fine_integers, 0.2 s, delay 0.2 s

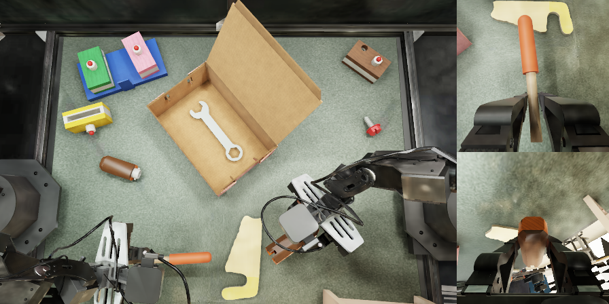R -54 -133 77, -51 33 -79, -79 -56 27, 36. L -99 147 94, -2 -48 -88, -100 5 0, 11. Camera -1 2 712, 18 1 -98, 1 -100 0
-5360,-13348,7683,-25512,14631,9941,3598,-9865,14732,9442,18884,-19850,4819,1081

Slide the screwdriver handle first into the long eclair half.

-8011,-10716,8845,-23581,17881,11743,0,-11939,12783,11020,19180,-19404,5304,0
